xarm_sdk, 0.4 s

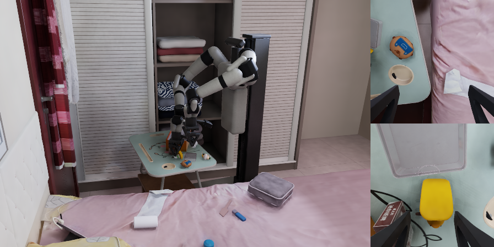R 367 44 36, 0 0 -100, 58 81 0, 49. L 356 238 183, 1 0 -100, 14 99 0, 79. Camera 927 1695 851, -33 -88 -34, -94 35 0
right.set_servo_cartesian([367.2, 43.7, 35.5, -179.8, 0.2, 144.3])
right.set_gripper_position(464)
left.set_servo_cartesian([356.3, 237.7, 183.1, 180.0, 0.4, 171.7])
left.set_gripper_position(748)

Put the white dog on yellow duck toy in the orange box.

right.set_servo_cartesian([363.9, 48.0, 28.8, -180.2, -0.2, 145.4])
right.set_gripper_position(70)
left.set_servo_cartesian([356.5, 237.7, 183.3, 179.9, 0.4, 171.8])
left.set_gripper_position(754)
